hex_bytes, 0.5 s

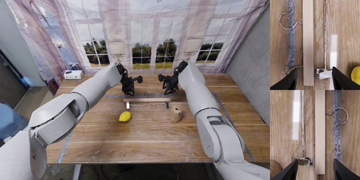R 203 662 609, -42 91 0, -1 0 100, 52. L -13 669 601, 41 91 0, 0 -1 -100, 53. Base. Camera 788, 0 73 68, 100 0 0

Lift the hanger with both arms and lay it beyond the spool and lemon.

8288007927EE8177F866E7F37F47898127FD80767A800800800
